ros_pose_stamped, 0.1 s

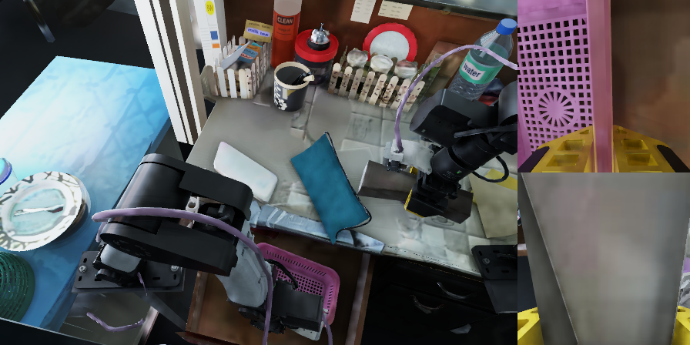R 109 -153 117, 5 19 -98, 92 -39 -3, 63. L -56 96 -101, 11 -27 -96, -90 39 -21, 8. Camera -190 165 651, 54 -3 -84, -3 -100 2
right_pose: {position: {x: 0.1093, y: -0.1534, z: 0.1169}, orientation: {x: -0.830, y: -0.549, z: -0.074, w: 0.064}}
right_gripper: {position: 0.0635}
left_pose: {position: {x: -0.0563, y: 0.0956, z: -0.1010}, orientation: {x: 0.535, y: -0.832, z: 0.143, w: 0.028}}
left_gripper: {position: 0.0084}

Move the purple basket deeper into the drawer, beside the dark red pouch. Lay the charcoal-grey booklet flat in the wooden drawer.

right_pose: {position: {x: 0.1090, y: -0.1468, z: 0.1280}, orientation: {x: -0.835, y: -0.537, z: -0.101, w: 0.066}}
right_gripper: {position: 0.0220}
left_pose: {position: {x: -0.0574, y: 0.0880, z: -0.0942}, orientation: {x: 0.538, y: -0.829, z: 0.149, w: 0.043}}
left_gripper: {position: 0.0000}
